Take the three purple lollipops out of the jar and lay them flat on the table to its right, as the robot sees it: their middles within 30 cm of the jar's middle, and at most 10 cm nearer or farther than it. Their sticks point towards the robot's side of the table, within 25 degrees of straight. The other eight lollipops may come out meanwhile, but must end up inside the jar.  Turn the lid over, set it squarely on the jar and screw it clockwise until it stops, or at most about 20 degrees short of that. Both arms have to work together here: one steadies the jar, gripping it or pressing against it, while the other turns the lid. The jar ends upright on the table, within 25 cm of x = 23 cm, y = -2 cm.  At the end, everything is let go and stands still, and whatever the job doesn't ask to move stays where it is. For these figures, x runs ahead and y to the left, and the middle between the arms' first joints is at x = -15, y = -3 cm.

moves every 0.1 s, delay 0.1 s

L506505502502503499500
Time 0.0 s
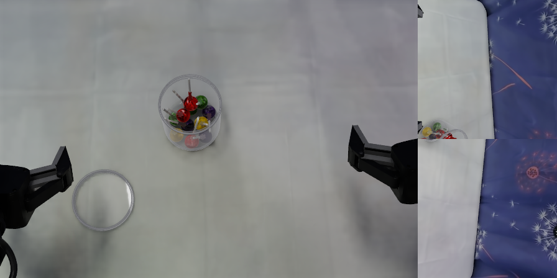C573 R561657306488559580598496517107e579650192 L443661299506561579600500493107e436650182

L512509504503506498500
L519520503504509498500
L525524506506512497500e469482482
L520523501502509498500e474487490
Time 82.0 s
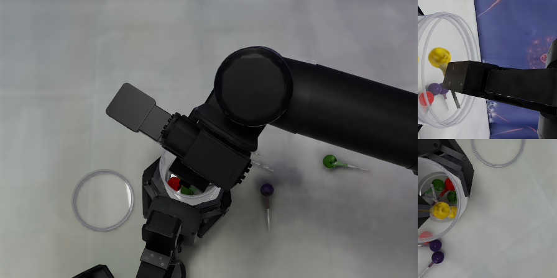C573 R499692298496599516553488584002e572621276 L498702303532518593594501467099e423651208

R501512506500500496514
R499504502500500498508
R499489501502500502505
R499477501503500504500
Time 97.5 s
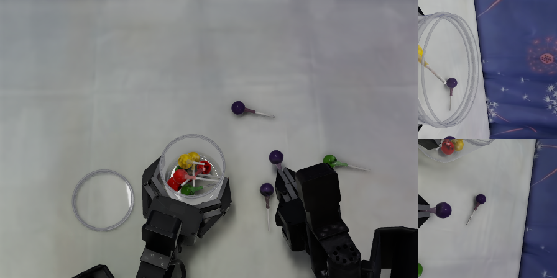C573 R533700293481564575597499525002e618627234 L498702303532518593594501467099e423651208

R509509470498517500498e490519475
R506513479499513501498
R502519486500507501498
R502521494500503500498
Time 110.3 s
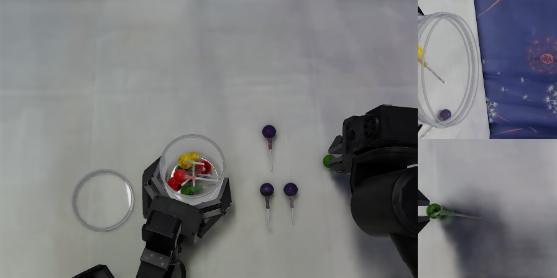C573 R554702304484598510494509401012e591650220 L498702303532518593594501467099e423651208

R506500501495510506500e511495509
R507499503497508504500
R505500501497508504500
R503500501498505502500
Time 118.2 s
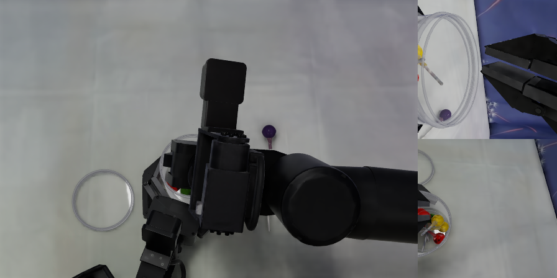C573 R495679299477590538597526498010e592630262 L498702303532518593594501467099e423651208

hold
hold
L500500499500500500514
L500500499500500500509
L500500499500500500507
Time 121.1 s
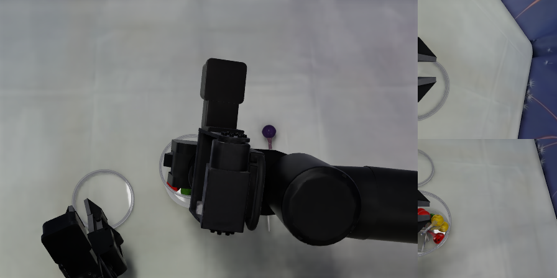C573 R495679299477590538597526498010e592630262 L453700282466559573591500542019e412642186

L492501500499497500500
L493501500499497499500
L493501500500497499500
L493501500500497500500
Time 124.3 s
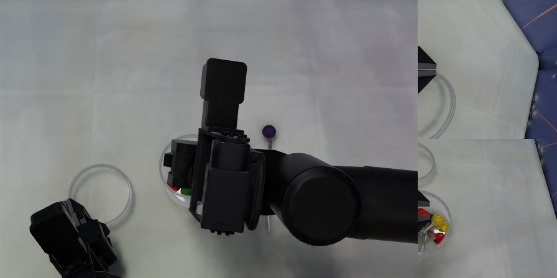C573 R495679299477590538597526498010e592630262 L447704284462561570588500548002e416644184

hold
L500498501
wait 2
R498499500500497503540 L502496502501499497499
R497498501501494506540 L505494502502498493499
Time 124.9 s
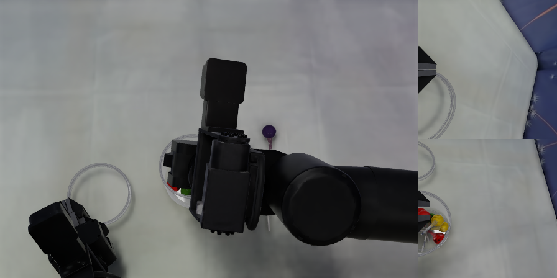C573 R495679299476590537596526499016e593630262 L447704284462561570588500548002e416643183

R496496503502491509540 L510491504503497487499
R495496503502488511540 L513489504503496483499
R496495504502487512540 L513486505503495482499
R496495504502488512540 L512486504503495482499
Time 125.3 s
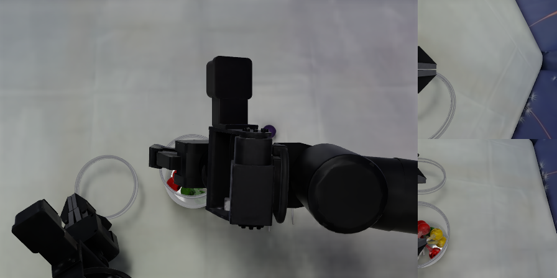C573 R492678299457584534590540514073e599627261 L451700285471565570583481552002e417643181

R496496505502488512526 L512486505503495482499
R496496505503487512513 L513486505503495482499
R497496507503488512500 L513486505504495482499e511500489
R497496506502488512500 L512486505503495482499e512500488
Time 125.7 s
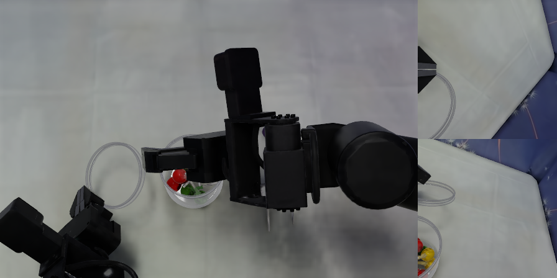C573 R488675299433571524574558534106e605622260 L458694288485567573570455556002e420643178

R497496506502488512500 L511488504503495482499
R497497506503488512500 L510488505504495482499
R497497506503488511500 L510491503503495482499
R496497505502488511500 L510490504503495483499
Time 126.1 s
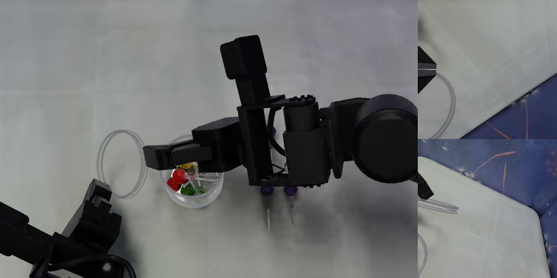C573 R486673300418556511554569548106e606620261 L463690290498566575551436557002e424643174

R495496504502487512500 L510490504503495483499
R494497503502487512500 L510490504503495483499
R494498504502487512500e487506506 L509491504503495483499
R494497504502487512500e485507507 L509491504503495482499
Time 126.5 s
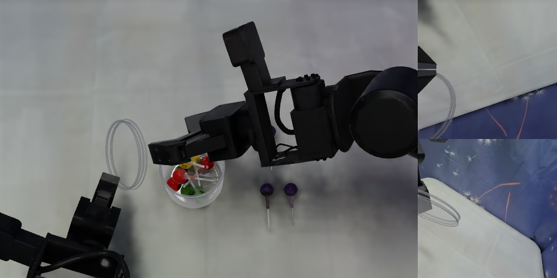C573 R484671301409542497532575558106e604619264 L467686291508562578532424557002e427643172

R494496504502488512500 L509491504503495482499
R494497503502488512500 L509490504503495483499
R493497504502487513500 L509490504502495483499
R494498504502488511500 L508492503502496485499
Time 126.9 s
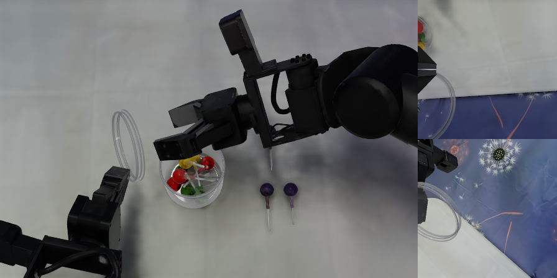C573 R482668301405521476501577564106e596622267 L472682293520554582504416554002e430643170

R495499504501493506500 L504494502502497491499
R496499503501495505500 L504496502501498492499
R496498501502494507500 L505495503502498491499
R496499501501494506500 L504495502502498492499
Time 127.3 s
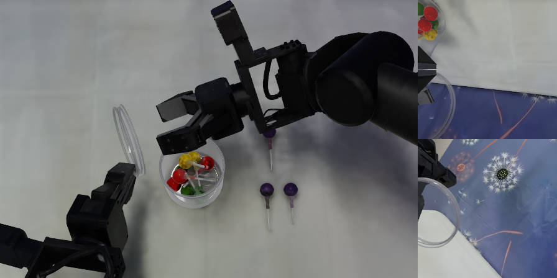C573 R481667302406512467487575564106e589623270 L474680294524548584491415552002e432643168

R497499502501494505500 L504497501501498492499
R497499502501496503500 L503498501501498495499e494500503
R497499501501497503500 L503497501501498495499e492500504
R497498500501495505500 L505495502501499494499
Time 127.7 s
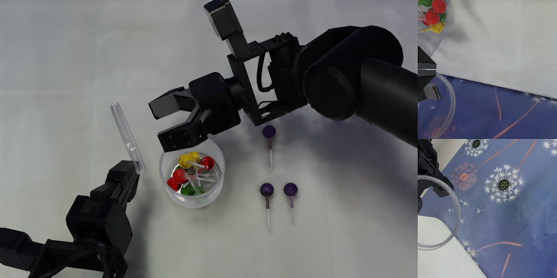C573 R480667302408507461478574564106e584623272 L476679294526545585481416550002e432642168

R497500501501496504500 L503496502501499495499
R498501501 L501498502
hold
hold
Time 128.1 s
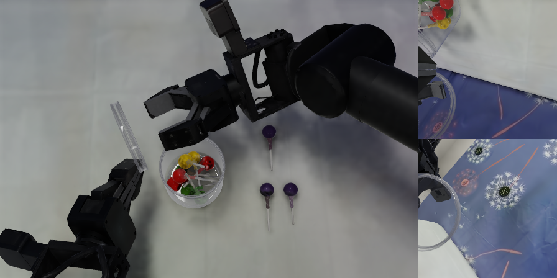C573 R479666303409504458474573563106e581624273 L476678295527543586477416549002e431643169

hold
R495501498
R490502496499500502500
R487502494
R488502494
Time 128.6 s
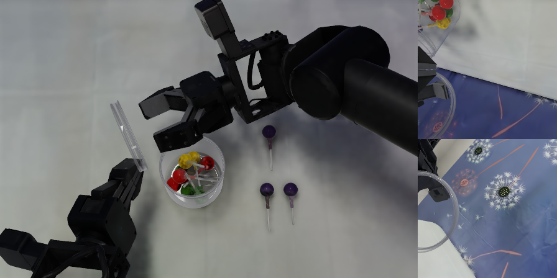C573 R477667302409502458473573563106e580624272 L476678295527543586477416549002e432643169

R489501496500501501500
R491501496
R493500496
R493499497
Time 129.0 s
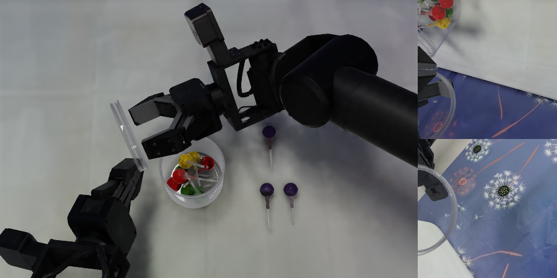C573 R473668300409502459473573563106e578626272 L476678295527543586477416549002e432643169

R493499497
R493499496
R495499497
R496499498
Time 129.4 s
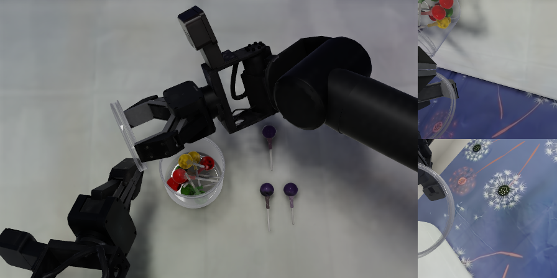C573 R471668299409502458473573563106e577626272 L476678295527543586477416549002e432643169

R496499499
R497500499499500501478
R499500499499500501478
R499500499499500501482
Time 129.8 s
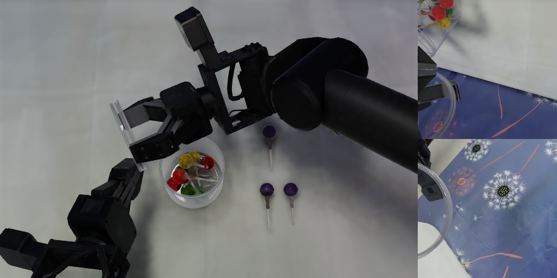C573 R471667299409501458472573563104e577626272 L476678295527543586477416549002e432643169

R499500499500500500482
R499500499500500500482
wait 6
L500499500500500500516
L500499500500500500516
L500500500500500500512
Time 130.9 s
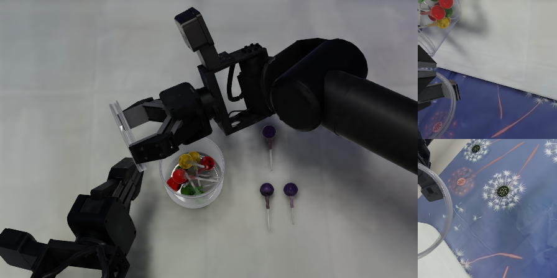C573 R470667299409501458472573563104e577627272 L476678295527543586477416549009e432643169

hold
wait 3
L499500499
L497500499
L488500495
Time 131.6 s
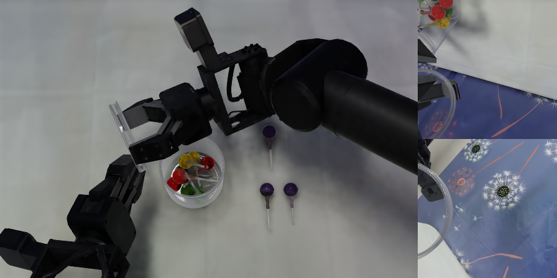C573 R470668299409501458472573563104e577627272 L476678295527543586477416549016e430642168

L479501491501500501500
R503500500505496498490 L483504492504503507540
R506501499509493496490 L492505494506505511540
R507500501513491495490 L499507495507506513540
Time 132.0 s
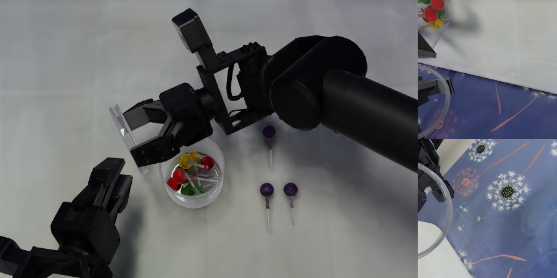C573 R471668298411506454471570566104e576625273 L471678292527540588486412545048e425639167

R508501499515489494490 L504508496508507515540
R509500500516489494490 L506508496509508515540
R509500500515489494490 L506507498509508515534
R510501500515489493490 L506507498509508515519
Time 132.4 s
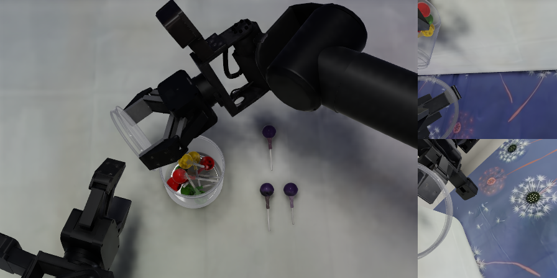C573 R474669297420522445466559573104e576620277 L473679291528535589507406535094e422638168

R510501500515489493490 L506506498510508515507
R510500500515488494490 L506507498510507515500
R510501500516488494490 L506507498509507515500
R510501500516489493490 L505506498509507515500
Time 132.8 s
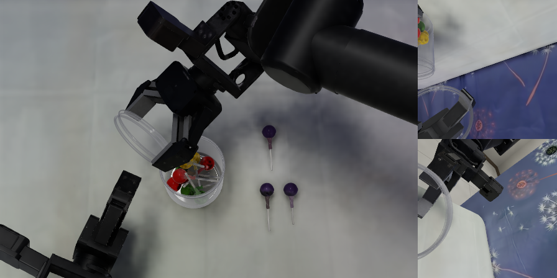C573 R478670297434544439456543579104e576612281 L476682290532529590534408517107e420638170

R510500500515489493490 L504505499510508515500
R511501501515489493490e502488505 L505506499510508515500
R510501501515489494490e502489504 L505506499510507515500e501502503
R509501500514489494490 L505507498509507515500e502503503
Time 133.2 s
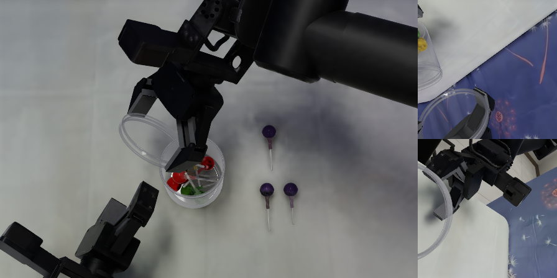C573 R482671296449563441447530579103e577606283 L479683290536523590556417499107e418639173

R510503500515488494490 L505509499509507515500
R510505500515488494490 L505510499510508515500
R510506500515489494490 L505511499510507515500
R510506500515489494490 L505511499510507515500
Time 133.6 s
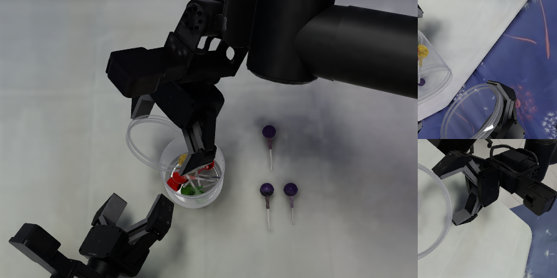C573 R486674296462577448437520575103e577602285 L481686289541520589570430483107e418641175

R510506500515488494490 L506510499510508514500
R511506501515488493490 L505510499510508514500
R510506500515488494490 L504510499510507515500
R509506500515488494490e501492502 L505510499510507515500
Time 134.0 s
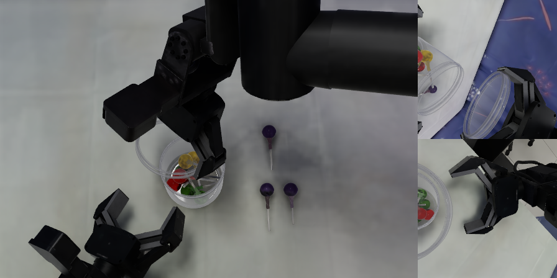C573 R490677297477589461426510567103e576596286 L484690289547517586580451466107e418642178

R510507500515489494490e500494501 L505510499510507515500
R509506499515489494490 L505510500510507515500
R509505500514489494490 L504509500509507514500
R505503499509493496490 L502506500505504509500
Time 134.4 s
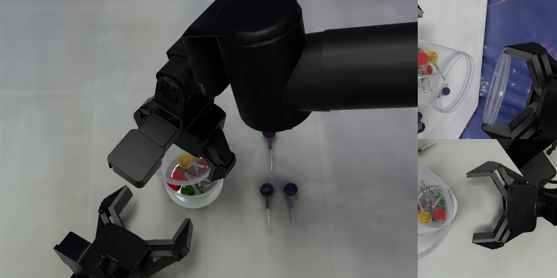C573 R494680297490597479416503555103e576593287 L487694288553517583584475452107e418644181

R505503500507495497490 L501505500504503507500
R505503501508494497490 L502505499505504507500
R505503501508494497490 L501506500506504508500
R504502501507495497490 L502505500505503507500e503502502
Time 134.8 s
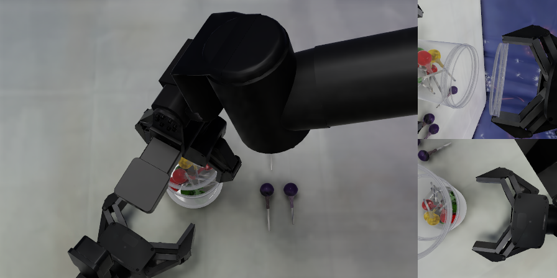C573 R496681297496599490412501547103e575590288 L489696288556517581583488445107e418644184

R505502501507495497490 L502504500504503507500
R504502501507494497490e500501500 L502504500505504507500
R503502500504496498490e501503499 L499503501503502504500
R501501498 L498501501
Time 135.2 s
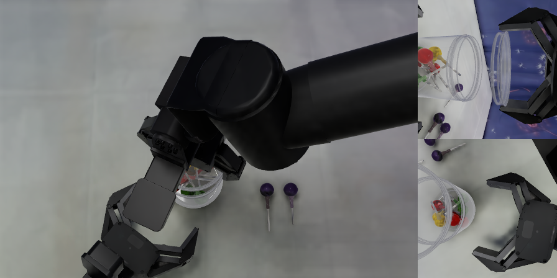C573 R497682297500600500408500540103e574589288 L490698287558518579581500441107e418645185

hold
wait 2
L503501505
L507503510
L513504517
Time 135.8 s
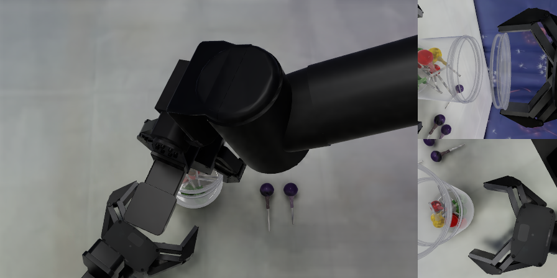C573 R498682297500600500408500540103e574590288 L491698289558518580581500441107e419646187

L515505520
L513503517
L511503514
L510503511
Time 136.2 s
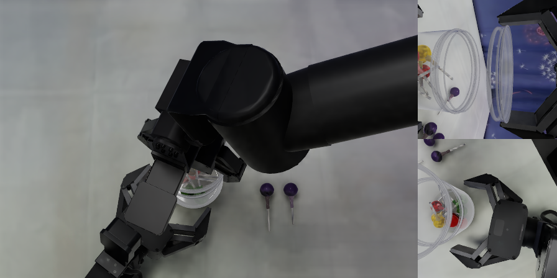C573 R498682297500600500408500540103e574590288 L495700296558517580581500442107e423649191

L508502510
L507502508
L506502506
L505502504
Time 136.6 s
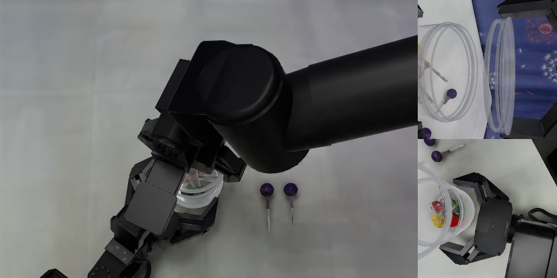C573 R498682297500600500408500540103e574590288 L498701300558517580581500442107e426651194

L504502504
L504502504
L505501505
L504501503
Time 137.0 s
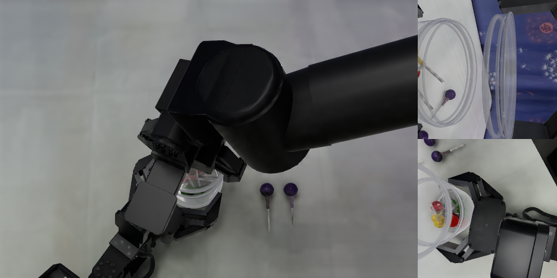C573 R498682297500600500408500540103e574590288 L499701301558517580581500442107e427652195

L503501502500501501473
L502501500500501501473
L501500500500500500480
L501500500500500500484
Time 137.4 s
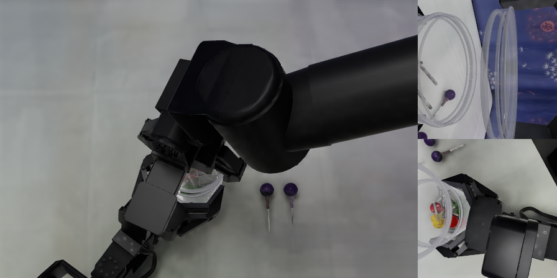C573 R498682297500600500408500540103e574590288 L500702302558518580581500441098e428652196

L501500500500500500483
L501500500500500500483
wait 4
R499503500
R499505500
R499507500
R499508499
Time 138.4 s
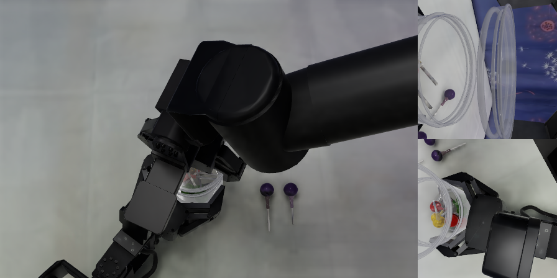C573 R498683297500600500409500541103e574590288 L500702302558518580581500441098e428652196

R499508499
R498508498
R498508499
R498508499e500511498
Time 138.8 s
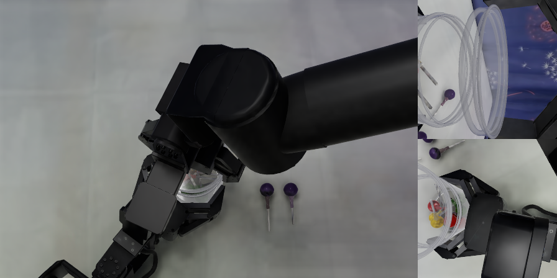C573 R497686297500600500409500540103e573592288 L500702302558518580581500441098e428652196

R499508499e501512498
R499508497
R500507499
R499507499
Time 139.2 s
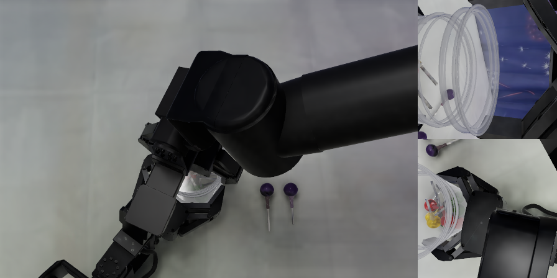C573 R497688297500600500409500540103e573595287 L500702302558518580581500441098e428652196

R499508498
R499508498
R499508498
R499508498e501511497
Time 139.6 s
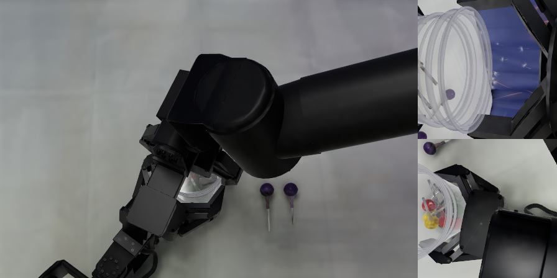C573 R497690297500600500409500541103e573596287 L500702302558518580581500441098e428652196

R499508498e501512497
R500508498
R500508499
R500508499
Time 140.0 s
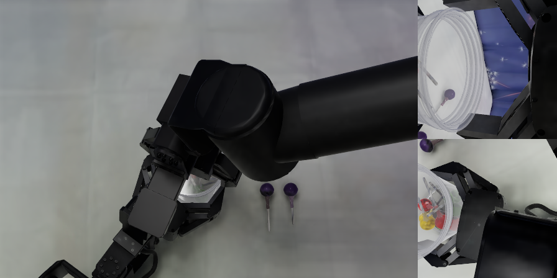C573 R497693297500600500408500540103e573599286 L500702302558518580581500441098e428652196

R499508499
R500500500
R500500500
hold
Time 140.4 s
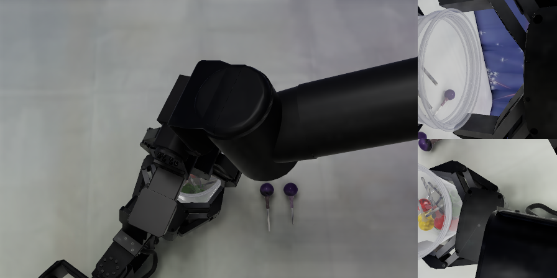C573 R497694297500600500408500540104e572601286 L500702302558518580581500441098e428652196

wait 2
R500501500500511500490
R500503500500522500490
R499503499500525500490
R499502499500525500490
R499501499500524500490
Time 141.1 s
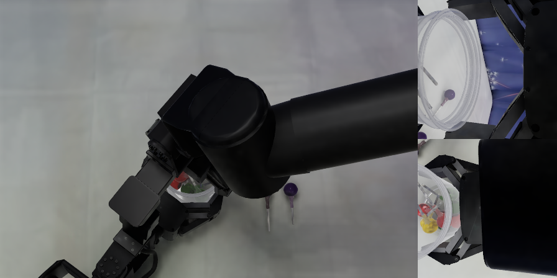C573 R497694297501600500427501569104e572605285 L500702302558518580581500441098e428652196

R499500499500523501490
R499500500500521501490e496520492
R499501499500521500490
R499503499500520500490
